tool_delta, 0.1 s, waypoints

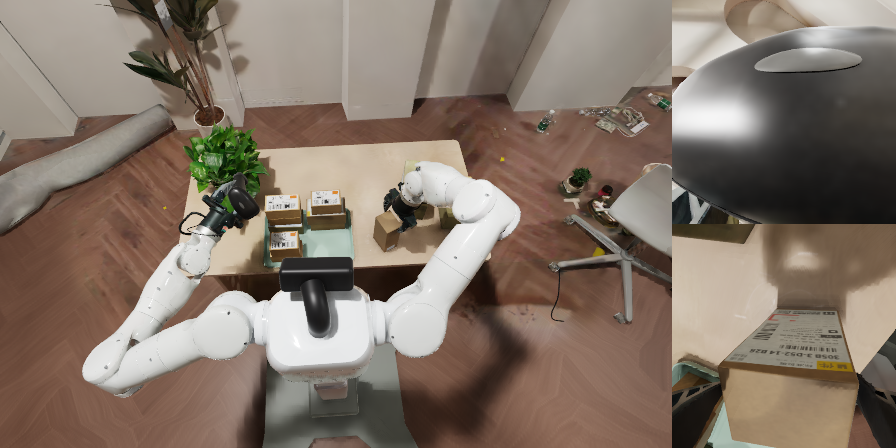R 177 1106 639, -26 96 4, 44 16 -88, 81. L -314 911 640, 46 -7 89, 54 81 -22, 50. Camera 1256, -1 87 49, 100 2 0

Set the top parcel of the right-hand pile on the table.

R500503509494500500501 L500500500500500501454
